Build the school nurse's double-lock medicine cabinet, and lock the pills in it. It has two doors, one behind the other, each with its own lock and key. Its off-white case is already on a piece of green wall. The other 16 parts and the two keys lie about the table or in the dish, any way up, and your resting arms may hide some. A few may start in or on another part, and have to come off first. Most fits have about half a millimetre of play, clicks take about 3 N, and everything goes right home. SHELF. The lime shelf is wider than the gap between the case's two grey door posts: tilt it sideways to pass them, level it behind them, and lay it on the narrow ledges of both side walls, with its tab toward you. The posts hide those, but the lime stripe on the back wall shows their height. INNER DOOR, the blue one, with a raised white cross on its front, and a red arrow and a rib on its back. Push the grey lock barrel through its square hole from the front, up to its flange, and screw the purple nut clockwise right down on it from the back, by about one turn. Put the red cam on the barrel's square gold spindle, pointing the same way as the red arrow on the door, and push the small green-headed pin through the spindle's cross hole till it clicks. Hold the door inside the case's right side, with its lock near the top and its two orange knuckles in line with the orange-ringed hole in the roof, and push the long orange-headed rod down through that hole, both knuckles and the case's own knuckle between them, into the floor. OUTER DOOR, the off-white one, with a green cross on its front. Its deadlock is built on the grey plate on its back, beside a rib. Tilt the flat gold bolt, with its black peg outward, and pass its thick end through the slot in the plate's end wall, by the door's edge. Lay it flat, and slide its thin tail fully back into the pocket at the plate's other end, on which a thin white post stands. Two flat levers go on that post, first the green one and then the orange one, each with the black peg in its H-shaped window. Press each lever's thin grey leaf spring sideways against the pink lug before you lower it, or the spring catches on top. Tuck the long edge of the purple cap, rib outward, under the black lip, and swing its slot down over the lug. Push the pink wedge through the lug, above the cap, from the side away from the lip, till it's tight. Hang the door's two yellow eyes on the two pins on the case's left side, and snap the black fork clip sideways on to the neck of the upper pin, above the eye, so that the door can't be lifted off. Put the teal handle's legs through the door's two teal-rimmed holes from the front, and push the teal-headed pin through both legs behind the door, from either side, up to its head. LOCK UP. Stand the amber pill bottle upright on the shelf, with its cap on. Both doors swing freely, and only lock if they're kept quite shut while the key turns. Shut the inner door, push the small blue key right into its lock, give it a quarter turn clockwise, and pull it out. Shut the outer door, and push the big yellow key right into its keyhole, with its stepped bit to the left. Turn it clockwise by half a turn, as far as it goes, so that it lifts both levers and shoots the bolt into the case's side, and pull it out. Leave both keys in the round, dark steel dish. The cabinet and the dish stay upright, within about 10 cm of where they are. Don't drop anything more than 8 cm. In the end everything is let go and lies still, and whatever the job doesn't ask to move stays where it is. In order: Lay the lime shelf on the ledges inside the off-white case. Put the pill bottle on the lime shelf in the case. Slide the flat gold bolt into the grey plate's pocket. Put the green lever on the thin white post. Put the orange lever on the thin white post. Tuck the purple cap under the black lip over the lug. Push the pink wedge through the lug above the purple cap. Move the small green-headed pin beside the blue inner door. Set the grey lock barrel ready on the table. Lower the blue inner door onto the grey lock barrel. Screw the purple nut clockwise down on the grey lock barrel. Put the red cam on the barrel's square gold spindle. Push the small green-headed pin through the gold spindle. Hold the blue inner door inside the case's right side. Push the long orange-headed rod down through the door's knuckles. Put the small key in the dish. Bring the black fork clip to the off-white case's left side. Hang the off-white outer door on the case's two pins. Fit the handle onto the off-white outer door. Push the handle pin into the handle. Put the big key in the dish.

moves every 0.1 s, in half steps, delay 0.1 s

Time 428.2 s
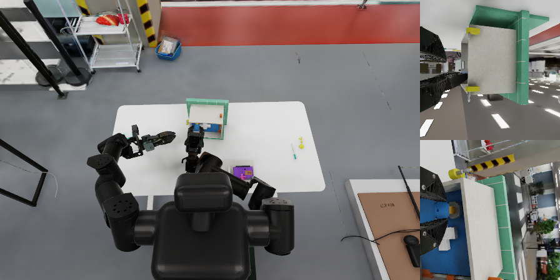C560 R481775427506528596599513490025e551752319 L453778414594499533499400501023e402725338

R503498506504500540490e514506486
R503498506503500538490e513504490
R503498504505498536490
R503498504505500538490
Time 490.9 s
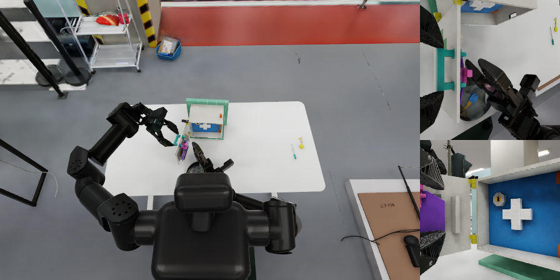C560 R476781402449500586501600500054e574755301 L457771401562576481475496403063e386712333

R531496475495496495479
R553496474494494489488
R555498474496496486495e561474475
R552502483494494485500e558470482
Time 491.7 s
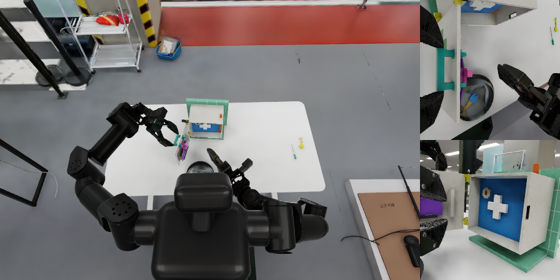C560 R497782394443518580520598492027e599742296 L457771401562576481475496403063e386712333

R571508500491492479500
R571504500493492479500e549444491
R570506498493490479500e543444490
R570510498491490479500
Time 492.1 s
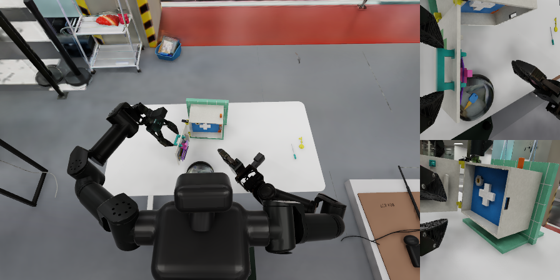C560 R512784394442532575536593488027e610729295 L457771401562576481475496403063e386712333

R573510500491492477500
R571506502493492479500
R571506500493490479500
R575510502493490477500
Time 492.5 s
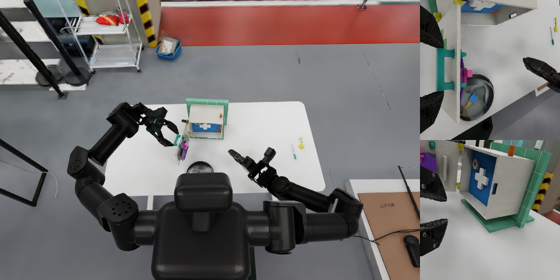C560 R526786393443546568550585485027e617717294 L457771401562576481475496403063e386712333

R577510503493492477500
R575512504491492479500
R575510504491492479500
R579510505493492477500
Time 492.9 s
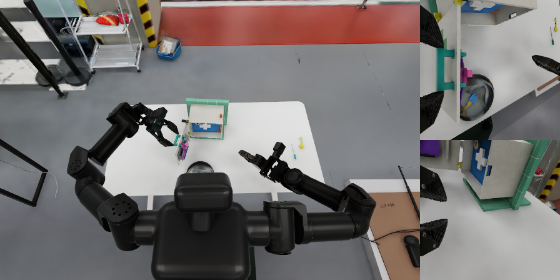C560 R540789392446558560564575484027e621707294 L457771401562576481475496403063e386712333

R577510503493492477500
R579510503493492477500
R579510503493492477500
R579510503493492477500
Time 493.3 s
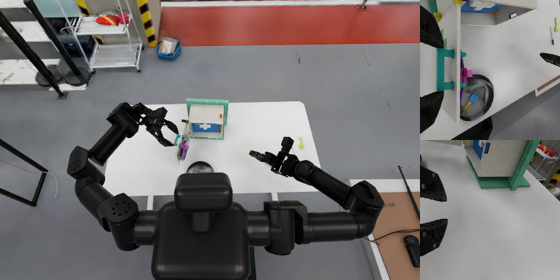C560 R555791392452570553576563485027e623701294 L457771401562576481475496403063e386712333

R577508503491492479500
R579508505491492477500
R579508505493492477500
R575508504493492479500
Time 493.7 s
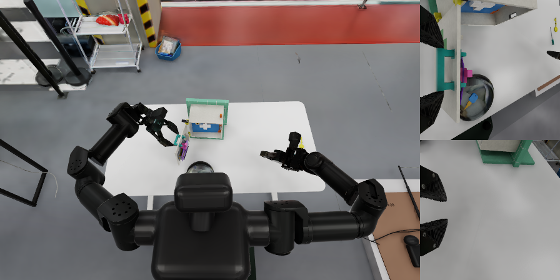C560 R570793391461581545586549487027e623699295 L457771401562576481475496403063e386712333

R577510503493492479500
R576508506493492479500
R575508504491494479500
R575508504493494479500
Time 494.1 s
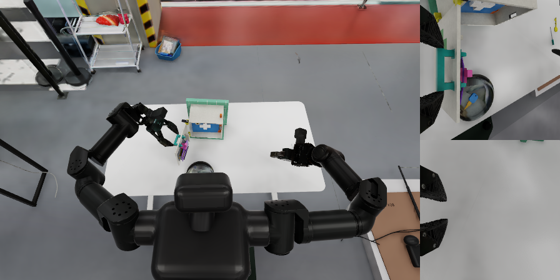C560 R585795391471588537594534491027e622700298 L457771401562576481475496403063e386712333

R575508504493492479500e492520517
R573508502491492479500e491522519
R571508502491492479500
R567506503493492481500
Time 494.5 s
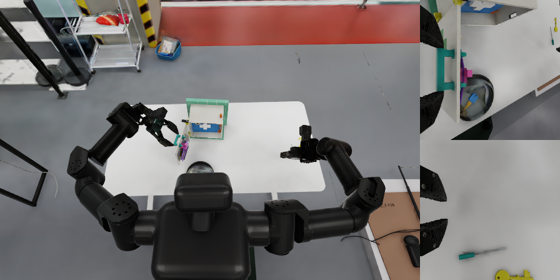C560 R601798390484594530598518496027e621703301 L457771401562576481475496403063e386712333

R541504502496496488500
R534506499495498491500
R534508497495496491500
R532504500497498490500
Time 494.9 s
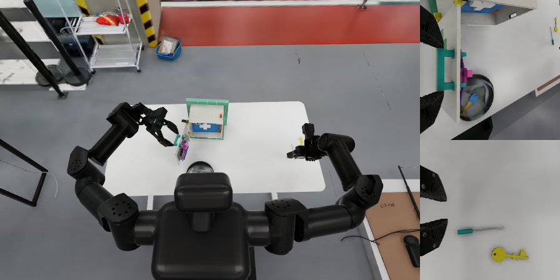C560 R610799391492596526600508500027e620704305 L457771401562576481475496403063e386712333

R528504498497498492500
R522504499497498494500
R518504498497498494500
R516504498
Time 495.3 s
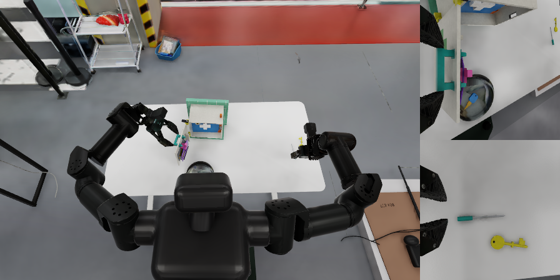C560 R615799391497597524600503501027e619704306 L457771401562576481475496403063e386712333

R516504498497498496500
R516504498497498494500
R512504500
R508504499
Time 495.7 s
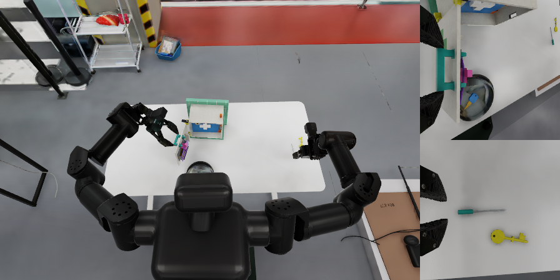C560 R618800391499597523600500503027e619704307 L457771401562576481475496403063e386712333

R506502497
hold
hold
R501522510498498498500
R501538520
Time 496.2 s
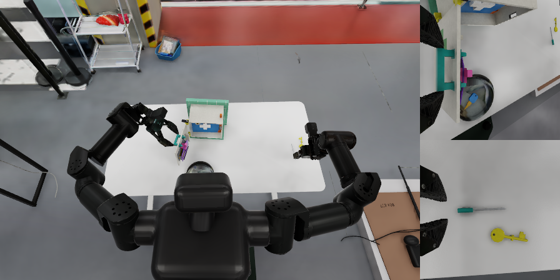C560 R619800391500597523600499503027e618705308 L457771401562576481475496403063e386712333

R495538521498496500500
R502530518
R502520514
R499518510
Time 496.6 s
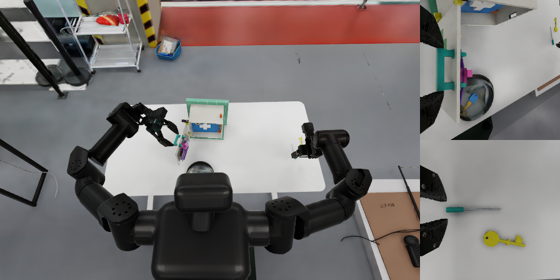C560 R619807395499598522600499506027e615708313 L457771401562576481475496403063e386712333

R499516510
R499516508
R501512508
R501512508
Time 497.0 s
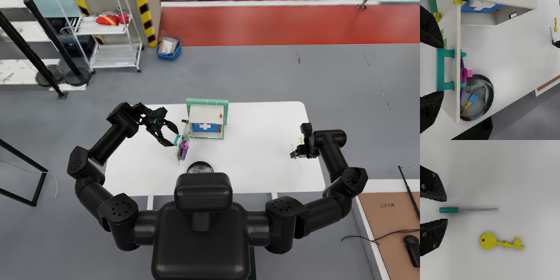C560 R619810397500598522600499506027e613710315 L457771401562576481475496403063e386712333

R501514508
R501512506
R500504502
hold
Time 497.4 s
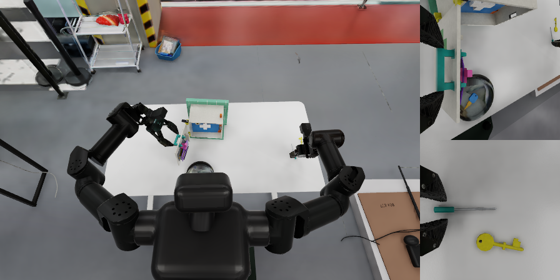C560 R619812398499598522600499506027e612711317 L457771401562576481475496403063e386712333

hold
hold
R500500502500498498473
R500500502500498500473
R498502500500500500482
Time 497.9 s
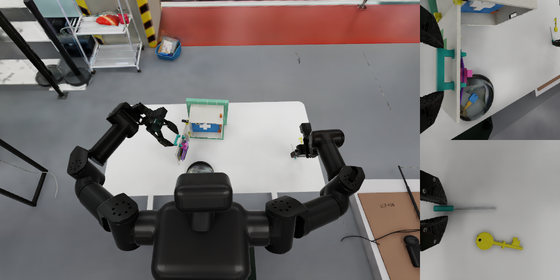C560 R619812398500598522600499506013e612711317 L457771401562576481475496403063e386712333

R500502500500500500493
R498502498500500500493
R500502498500500500493
hold
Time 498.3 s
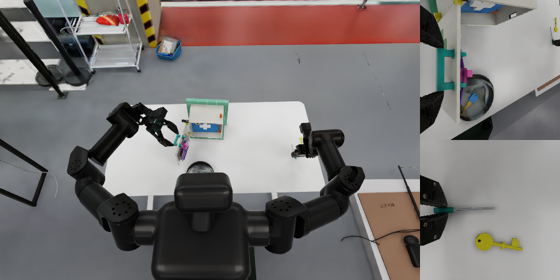C560 R619812398500597522600499506008e612711317 L457771401562576481475496403063e386712333

hold
hold
hold
R500472498
R500442498
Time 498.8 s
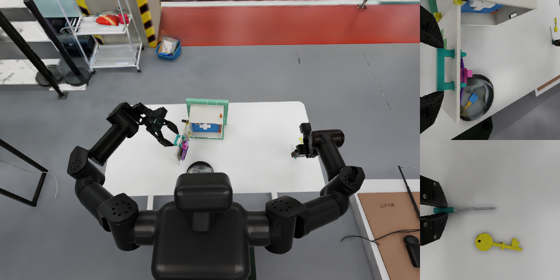C560 R619812397500598522600499506008e612711317 L457771401562576481475496403063e386712333

R478430505503500506493
R454438502504502514493
R439460496504502518493
R436476493504504518493
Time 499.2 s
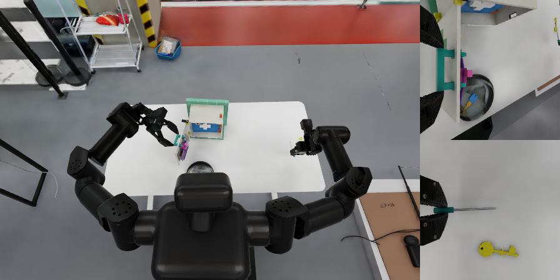C560 R612801396493597522600506505008e615707314 L457771401562576481475496403063e386712333

R432484489502504518493
R455486496502502512493
R455486496504502512493
R441482494504502518493
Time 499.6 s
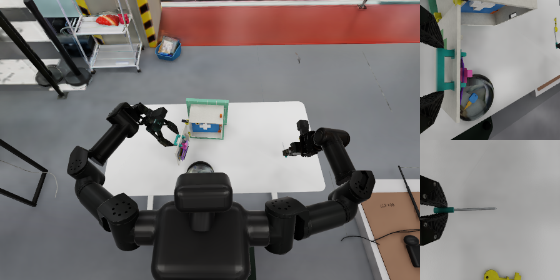C560 R600798394483596524598517503008e617707310 L457771401562576481475496403063e386712333

R432482489503502520493
R455486496502502512493
R455488494502502512493
R441484494504504516493
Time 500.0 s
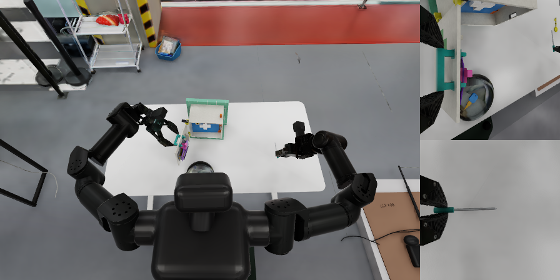C560 R588796392472593525596529501008e618707307 L457771401562576481475496403063e386712333

R432484489502504518493
R453488492502502512493
R455486494504502512493
R440482492504504518493
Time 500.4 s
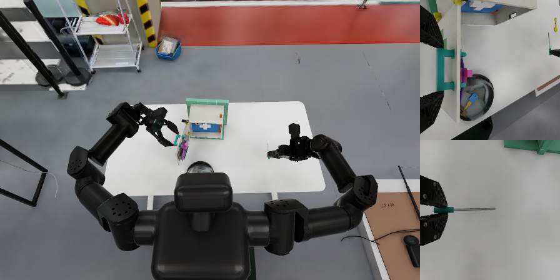C560 R576793390462589527592539499008e619707304 L457771401562576481475496403063e386712333

R430484488503502520493
R453488492502500512493
R453486494502502512493
R441482494502504516493
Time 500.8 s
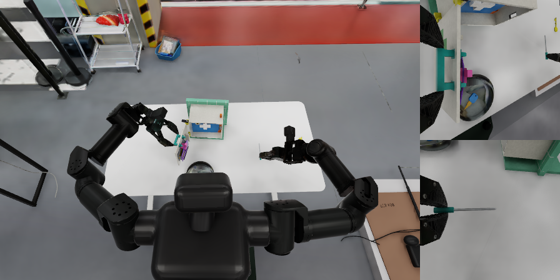C560 R564791388453583529587550498008e620707301 L457771401562576481475496403063e386712333

R432484487502502518493
R453488492504502514493
R453486492504502514493
R440482490502504516493e498514488
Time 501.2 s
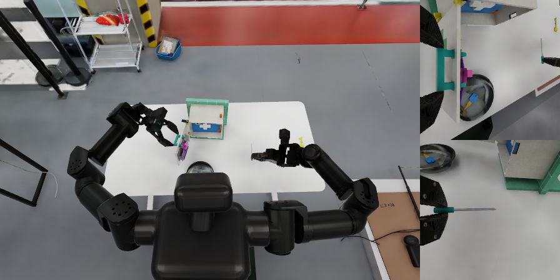C560 R552789386445577532581559497008e620707299 L457771401562576481475496403063e386712333

R428482488503502520493e496520488
R449488493502502514493
R451486493502502514493
R438482492502502518493
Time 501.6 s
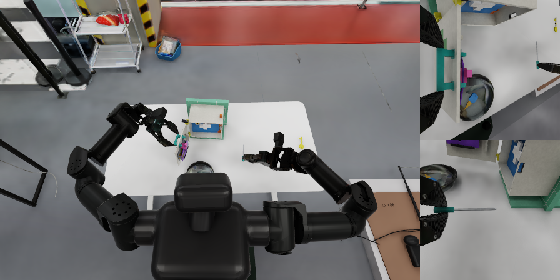C560 R541786384437570534573568496008e620710297 L457771401562576481475496403063e386712333

R425482486503502520493
R448486491502502514493
R448486489502502514493
R438482492504504518493
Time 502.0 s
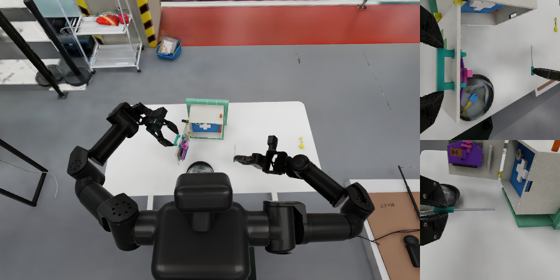C560 R529784382430562536565576496008e619713296 L457771401562576481475496403063e386712333

R425482486503502520493
R448488491502500514493
R449486493502502514493
R438484492502504516493
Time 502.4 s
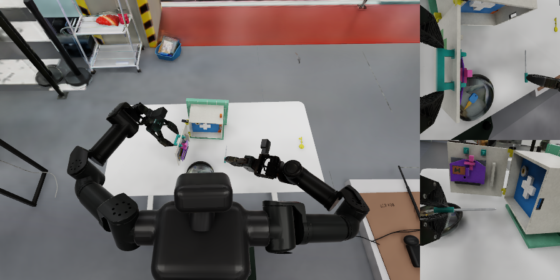C560 R517781380424553538555583496008e617718295 L457771401562576481475496403063e386712333

R425482484503502520493
R450486491502502514493e480538489
R450488491502502514493e478540487
R441482494502504518493
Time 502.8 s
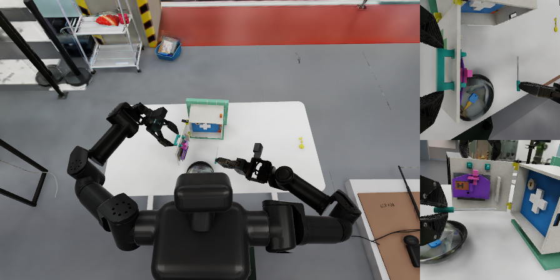C560 R505779377420543541546589496008e614725293 L457771401562576481475496403063e386712333

R428480488503502520493
R450486491502502514493
R451486493502502514493
R440484492502504518493
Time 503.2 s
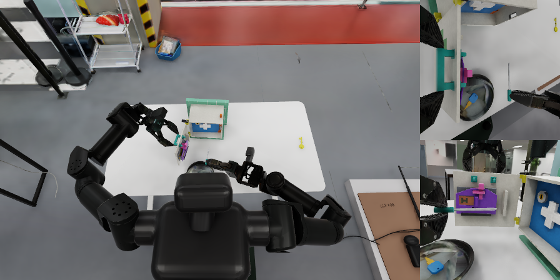C560 R493776375416533543535594496008e608733291 L457771401562576481475496403063e386712333

R430484488503504520493
R453490492502502514493
R453488494502502514493
R443488496502504516493
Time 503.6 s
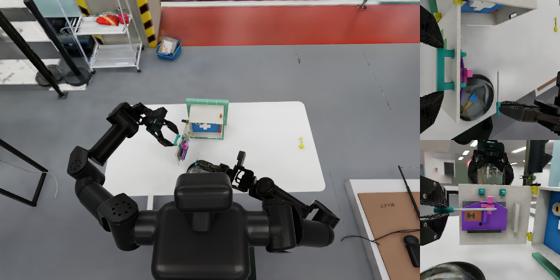C560 R481773373413522545523597497008e601741290 L457771401562576481475496403063e386712333

R432486487501504518493e445548481
R454492492502502512493e457534484
R463492497502502512493
R468492502501504510493
